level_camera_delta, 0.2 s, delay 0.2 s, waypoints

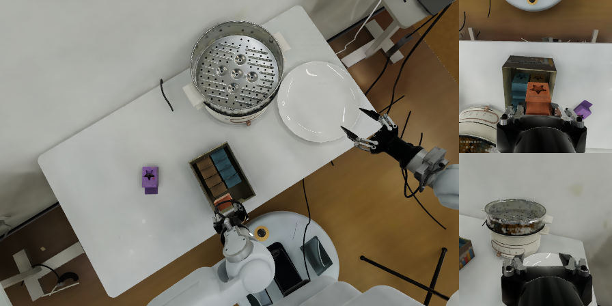R 347 791 202, -58 45 67, 71 -12 69, 71. L -21 854 -42, -18 91 38, -87 4 -49, 45. Camera 1059, -1 99 13, 100 1 0

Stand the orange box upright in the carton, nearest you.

R500500500500499501501 L501507497499501502496
